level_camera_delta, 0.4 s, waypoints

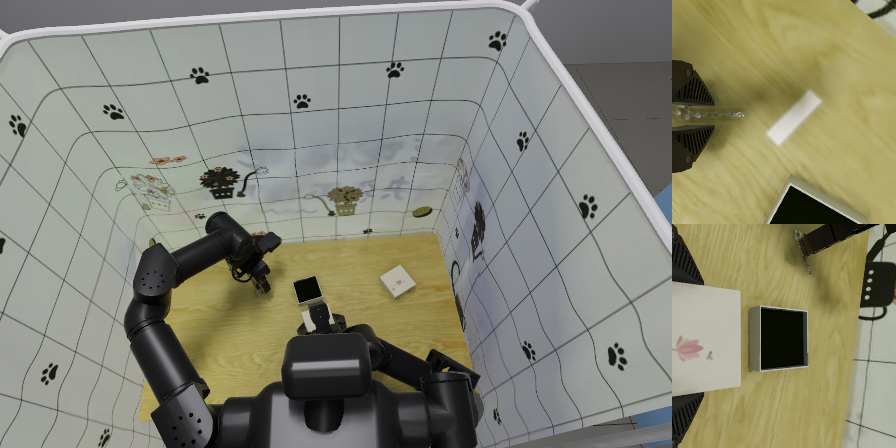R -52 1224 439, -22 76 61, 95 1 32, 89. L -247 1256 569, 0 100 0, 73 0 -68, 19. Camera 1285, 0 84 55, 100 0 0

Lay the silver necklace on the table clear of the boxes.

R484500553504501506490 L490460491505510495531
